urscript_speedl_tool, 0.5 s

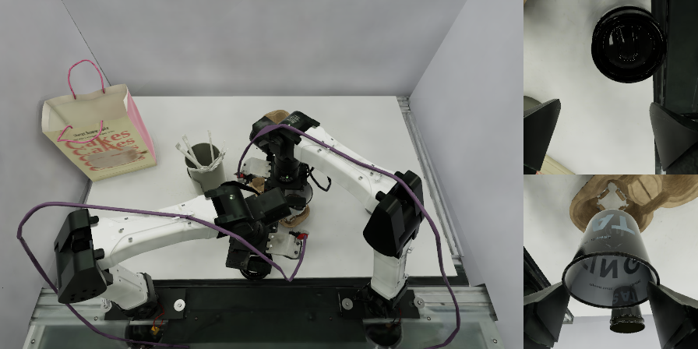R 100 699 370, 2 100 1, 7 -1 100, 83. L -34 725 239, 20 98 5, -19 9 -98, 95. Camera 854, 1 86 52, 100 -1 0

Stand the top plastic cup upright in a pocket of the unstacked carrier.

speedl(in_tool([-0.001, 0.000, -0.001, 0.00, 0.00, 0.00]), a=5) # right
rq_move(37) # right
speedl(in_tool([0.005, 0.007, 0.032, -0.12, -0.14, 0.17]), a=5) # left
rq_move(1) # left
